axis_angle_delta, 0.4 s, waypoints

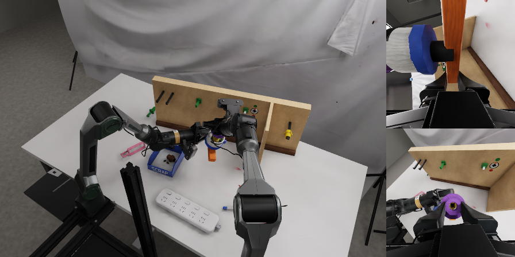R 370 -19 286, 47 52 -72, 56 -80 -21, 34. L 424 54 172, 77 -62 -15, 6 30 -95, 22. Camera -314 -331 1018, 60 38 -70, 53 -85 0

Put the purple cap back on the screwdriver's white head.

right position: 0.1 0.0 -0.7; rotation: -0.31 -0.93 0.22 0.3; gripper: 0.0
left position: 0.0 0.0 0.0; rotation: -0.69 0.72 -0.10 0.1; gripper: 0.0
